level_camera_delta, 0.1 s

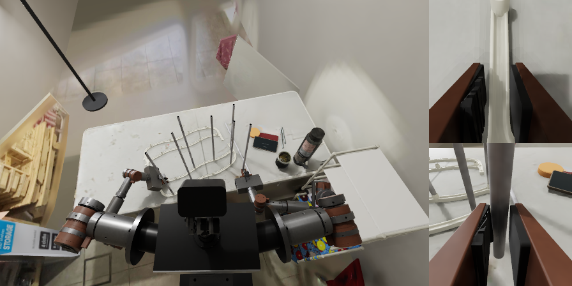R 145 1251 553, -17 38 91, 98 0 19, 11. L -351 1344 537, 53 83 18, 31 1 -95, 15. Camera 1366, -2 85 52, 100 3 0

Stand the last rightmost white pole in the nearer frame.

R413505510500481502495 L500500500500500500493
